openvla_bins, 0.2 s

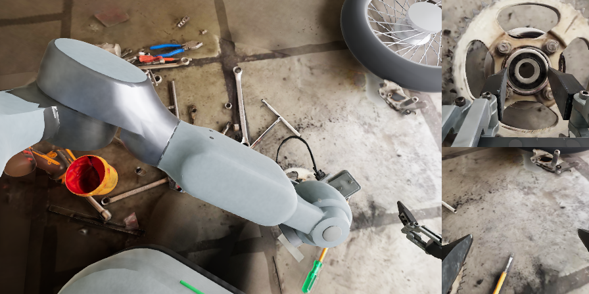R 439 129 471, 14 -58 80, 98 18 -5, 101. L 232 133 618, 29 10 95, 54 80 -25, 39. Camera 704, 0 -30 -95

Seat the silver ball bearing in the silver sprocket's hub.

128 128 128 128 128 128 255 128 129 128 128 128 128 125
